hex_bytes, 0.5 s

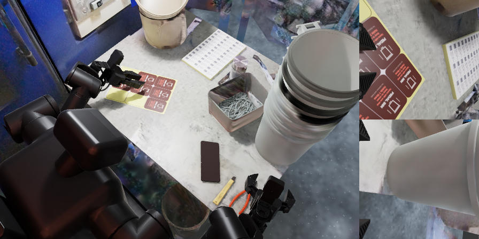R 322 1024 346, 41 59 70, 86 0 -50, 108. L -189 1112 865, 63 70 35, 48 0 -87, 34. Camera 1161, 0 86 51, 100 0 0

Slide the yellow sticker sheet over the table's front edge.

8008008008008008000007CB7EC81C7F57E37F7AEE
